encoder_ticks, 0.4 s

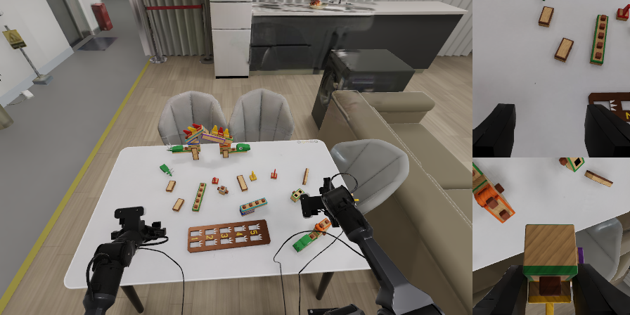R joints 11 75 -70 -27 66 -70, 315 -319 263, 47 -33 -82, 87 4 49, 31. L joints 3 55 -46 -1 43 1, 270 302 234, 68 3 -73, 3 -100 -1, 52. Camera -68 23 907, 69 -3 -72, -5 -100 0
2176,2897,1252,1742,2798,1256,31,2084,2670,1526,2041,2536,2057,52

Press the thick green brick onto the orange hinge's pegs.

2192,2940,1309,1610,2798,1145,0,2084,2670,1526,2041,2536,2057,52
